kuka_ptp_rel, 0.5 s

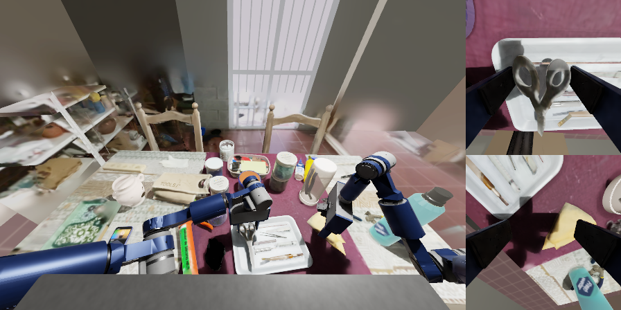R joints -66 57 81 -118 47 130 -31, 402 -364 132, 0 0 -100, 87 -50 0, 86. L joints -124 -127 154 -47 -16 91 -77, 428 -67 49, 1 -3 -100, 13 -99 3, 74. Torso joints 554. Base. Camera 115 1 719, 78 0 -63, 0 -100 1

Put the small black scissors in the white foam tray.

L: PTP_REL {A1 3.01, A2 -2.16, A3 -4.76, A4 1.69, A5 7.14, A6 -0.19, A7 2.70}
L: GRIP(32.7)
